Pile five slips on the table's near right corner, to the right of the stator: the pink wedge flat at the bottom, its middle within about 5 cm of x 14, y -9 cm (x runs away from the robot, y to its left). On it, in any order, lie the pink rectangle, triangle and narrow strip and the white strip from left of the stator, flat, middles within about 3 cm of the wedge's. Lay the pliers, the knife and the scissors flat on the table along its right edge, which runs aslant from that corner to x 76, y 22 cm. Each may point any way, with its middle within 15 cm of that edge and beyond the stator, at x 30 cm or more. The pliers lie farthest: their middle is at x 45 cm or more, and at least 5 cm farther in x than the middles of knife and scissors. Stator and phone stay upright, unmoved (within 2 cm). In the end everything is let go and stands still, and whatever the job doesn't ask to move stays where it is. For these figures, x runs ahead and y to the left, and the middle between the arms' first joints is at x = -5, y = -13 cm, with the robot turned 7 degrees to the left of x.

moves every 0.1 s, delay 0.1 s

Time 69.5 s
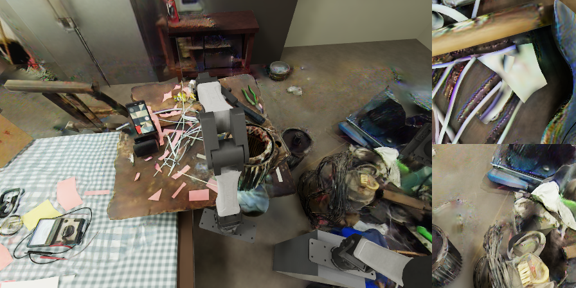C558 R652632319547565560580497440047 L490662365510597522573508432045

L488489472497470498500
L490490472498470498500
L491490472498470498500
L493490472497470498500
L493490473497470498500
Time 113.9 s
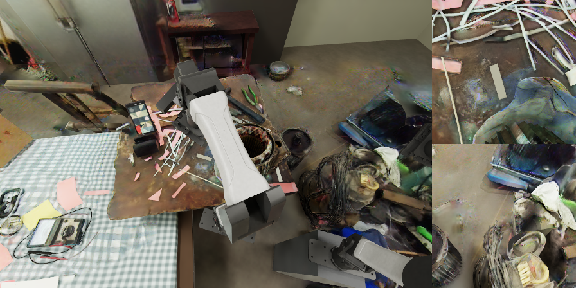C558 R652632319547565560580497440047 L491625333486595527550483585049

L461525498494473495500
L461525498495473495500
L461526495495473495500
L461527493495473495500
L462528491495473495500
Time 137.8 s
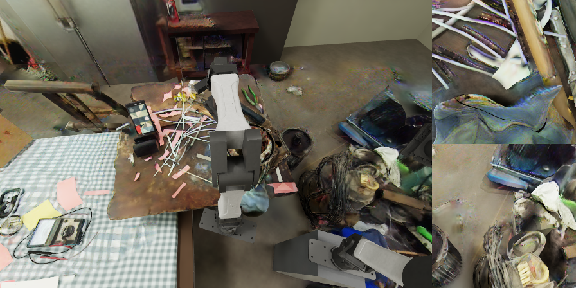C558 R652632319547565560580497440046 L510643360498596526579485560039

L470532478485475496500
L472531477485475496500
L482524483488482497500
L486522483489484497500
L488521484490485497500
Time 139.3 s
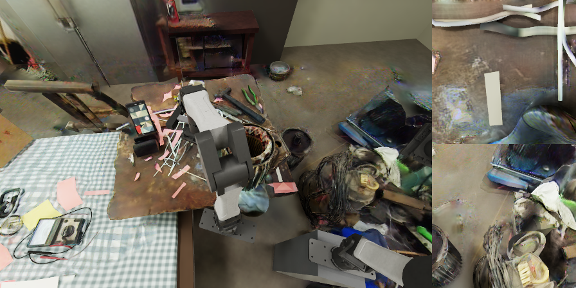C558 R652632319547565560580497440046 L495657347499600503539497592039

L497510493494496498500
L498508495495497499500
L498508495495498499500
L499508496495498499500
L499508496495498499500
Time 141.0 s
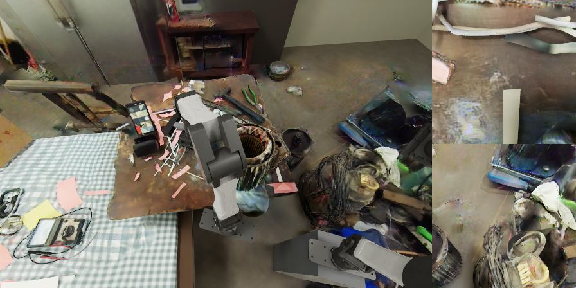C558 R652632319547565560580497440046 L490667346502600494534505594039

L490519509504502501500
L493518508505502501500
L495521507504502501500
L496515506503502501500
L497512507503502501500
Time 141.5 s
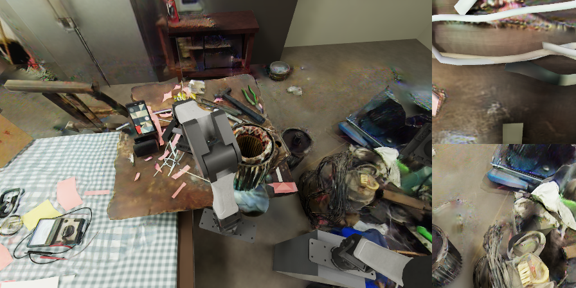C558 R652632319547565560580497440046 L488675346502600495533504594039

L497510508504502501500
L497511506503502501500
L498512504502502500500
L498509504503502500500
L498508504503502501500
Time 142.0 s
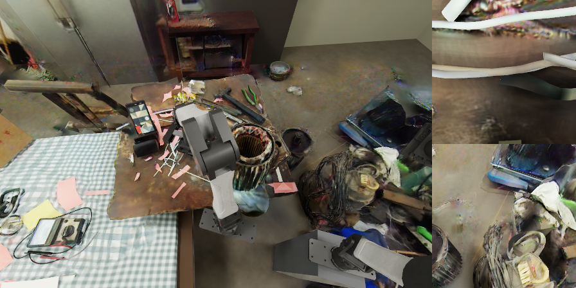C558 R652632319547565560580497440046 L488679347501600496533504594039

L498508504503502501500
L498507505503502500500
L498505505502502500500
L499503504
L499503504
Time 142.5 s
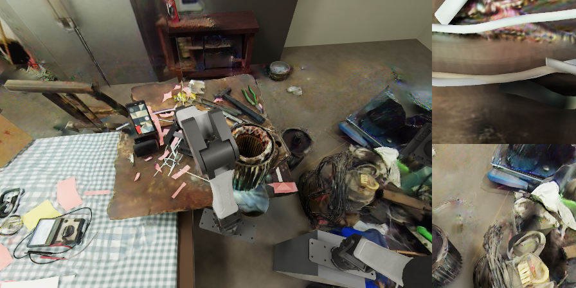C558 R652632319547565560580497440046 L488680347501600496534503594039

L499503504
L499503504
L499502504
L499502504
L499502503
L499502503501500501495
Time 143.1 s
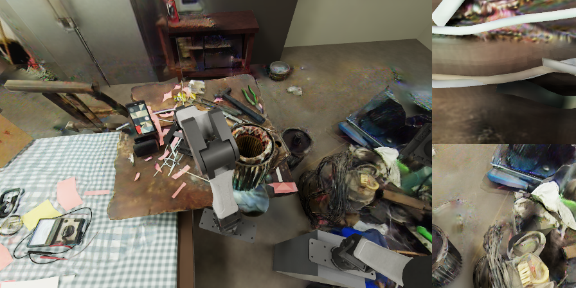C558 R652632319547565560580497440046 L488680347501600497535503594038

L499502503501500501495
L499502503501500501495
L498502500500500501495
L498502500500500501495
L498502499500500501495
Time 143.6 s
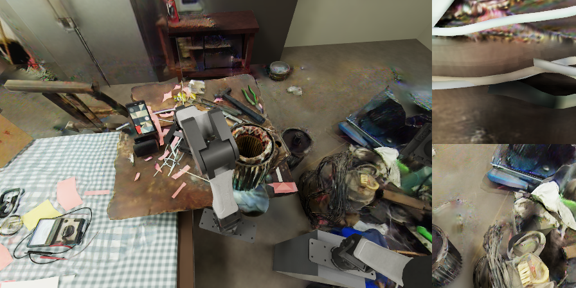C558 R652632319547565560580497440046 L488680349503600500535499594024

L497502496498500502495
L497502495498500503495
L497502496498500502495
L497502496498500502495
L497502495498500502495
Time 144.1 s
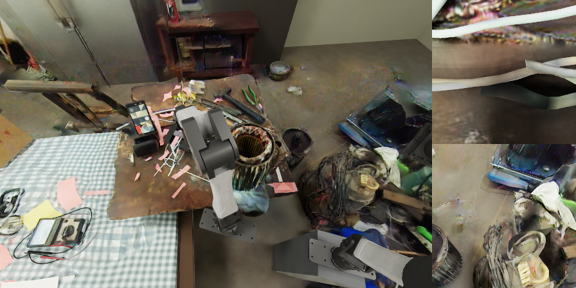C558 R652632319547565560580497440046 L488680349503600500536499593014

L498502496498499502495
L498502496498500502495
L498502496498500502495
L498502495498500502507
L498502495
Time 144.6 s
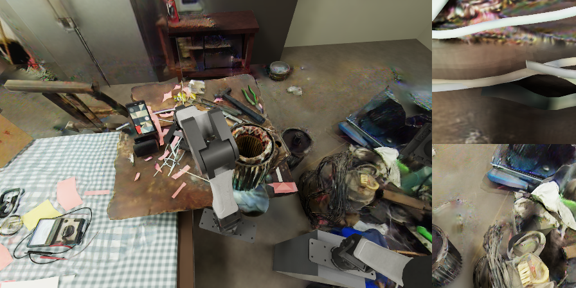C558 R652632319547565560580497440046 L488680349503600500536499593013

L498502496
L498502496
L498502495
L498502495
L498502496
L498502496
L494494499
L491487502499502502500
L492475509501507503500
L494464517504512504500
L506457521507517504500
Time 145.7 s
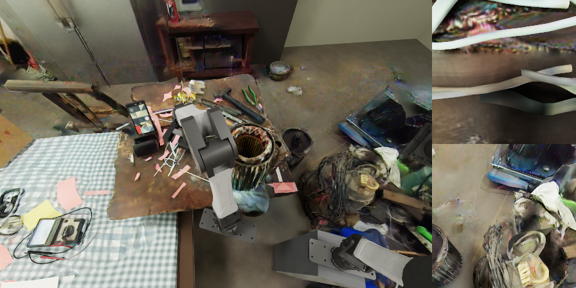C558 R652632319547565560580497440046 L485676353499600502541499591013

L517455519507521503500
L529456514507523502500
L532452512508523502500
L532450512511522502500
L532449513512521502500
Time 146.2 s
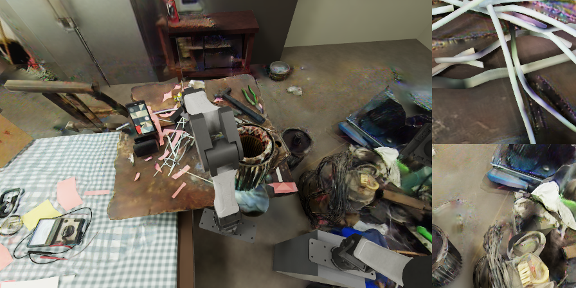C558 R652632319547565560580497440046 L495666359496599510565495576013

L533450511512521502500
L535451510512521502500
L536452508512521502500
L537452506512521501500
L537452505513521501500
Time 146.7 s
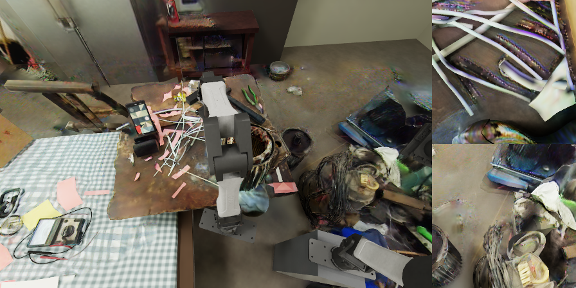C558 R652632319547565560580497440046 L508654365497597523583490555013

L537452503513521501500
L538452501513521500500
L539453500513521500500
L540453498513521500500
L540454496512521499500
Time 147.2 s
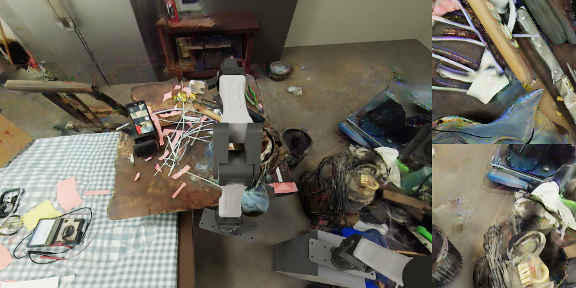C558 R652632319547565560580497440046 L522644367502593536595487529013

L541455493512521499500
L540455491512521499500
L541457487512521499500
L541457486512522498500
L541459484511522498500
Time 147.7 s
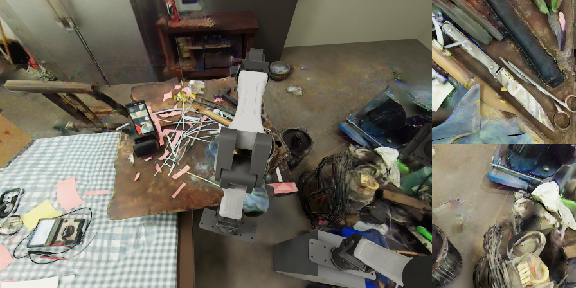C558 R652632319547565560580497440046 L538635366511589544599486502013

L541460483511522498500
L542462480510522498500
L542464477510523498500
L541467474509523498500
L540470472508523499500
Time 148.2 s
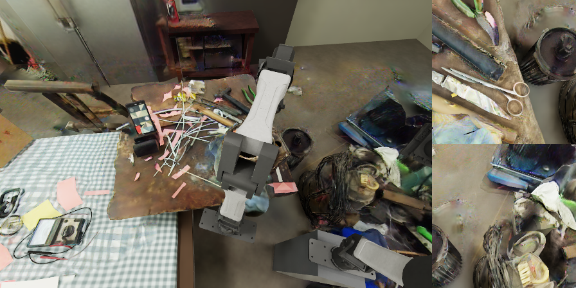C558 R652632319547565560580497440046 L555629360523586546596489473013

L539474471507524499500
L538477470506524499500
L535483468504523500500
L534486467503523501500
L532492465502523501500
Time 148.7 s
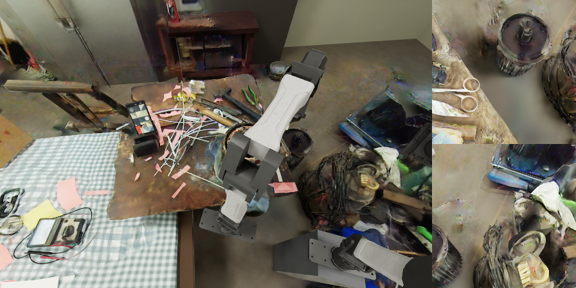C558 R652632319547565560580497440046 L569628351532585542585493449013

L529497464500523502500
L525504463499522504500
L523511462497522506500
L519518460496522508500
L516522461495522509500
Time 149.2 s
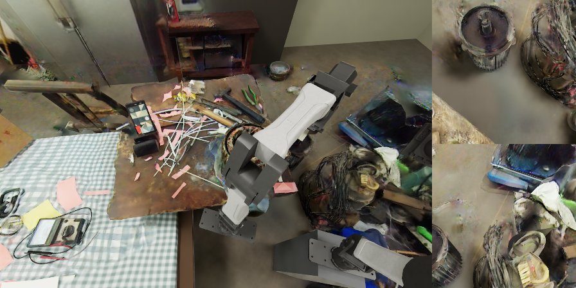C558 R652632319547565560580497440046 L581633337537588531566499425013

L511524460494522510500
L508524461495522510500
L503525460494522511500
L500526460494522512500
L494527462494521513500
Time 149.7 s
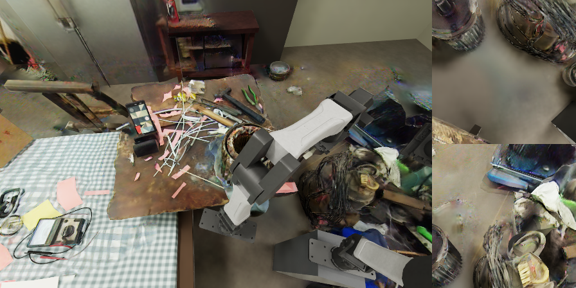C558 R652632319547565560580497440046 L585645324530594518543503410013

L489528463494521514500
L481529467494521515500
L477528471494521516500
L472528477494520516500
L470528480495519515500
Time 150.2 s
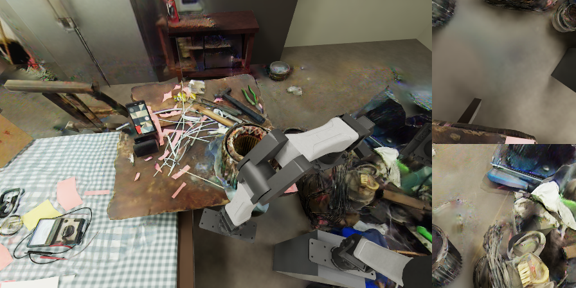C558 R652632319547565560580497440046 L579657315515599507521503402013

L470527484495517514500
L474525488496514511500
L483517493498511507500
L489514496499508504500
L494511497499506501500
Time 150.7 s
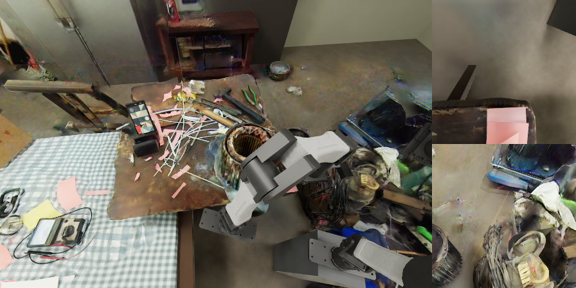C558 R652632319547565560580497440046 L568669311499600500506500400013

L496511497499505500500
L496509497499504500500
L498506498
L500504498
L500503498
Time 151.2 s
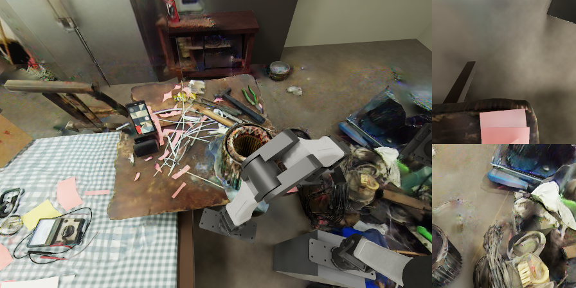C558 R652632319547565560580497440046 L566674310498600500502500400013

L499504498
L499504497499501500500
L499504497
L499501498
L499498498
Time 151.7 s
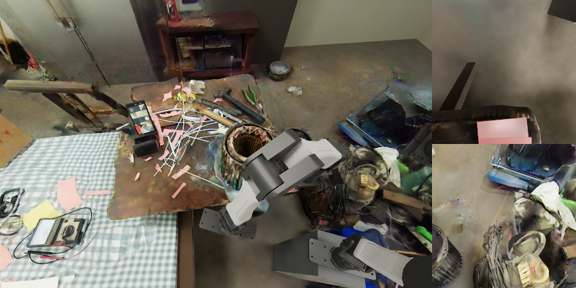C558 R652632319547565560580497440046 L566677310498600500502500400013

L500496498
L500495497
L499495497
L499495497
L499495497
L500495498
L500495498
L501496499
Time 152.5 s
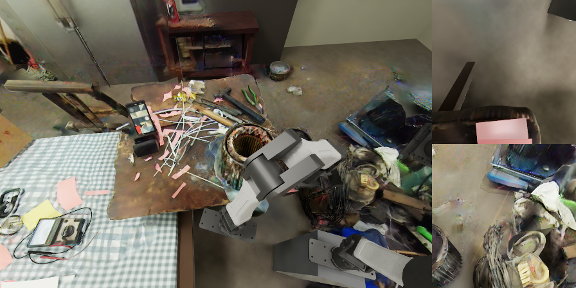C558 R652632319547565560580497440046 L565677310497600500501500400013

L502496500
L503497500
L503498500
L502499500
L502499500
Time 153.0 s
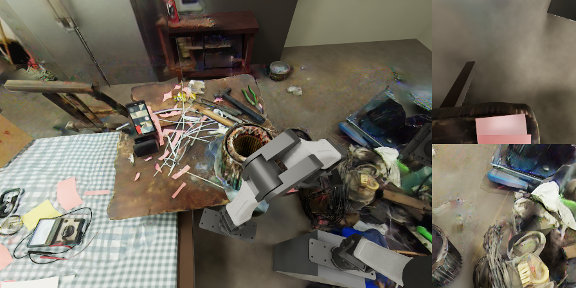C558 R652632319547565560580497440046 L566676310498600500501500400013

L502499500
L502499500
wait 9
L500500500500500500514
L500500500500500500512
L500500500500500500507
hold
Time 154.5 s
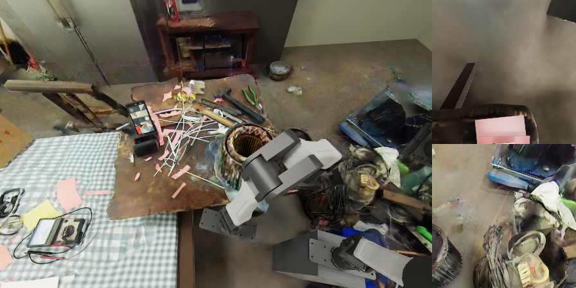C558 R652632319547565560580497440046 L566676310498600500501500400023

hold
hold
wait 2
L500490500
L501480500
L501468497500501498500
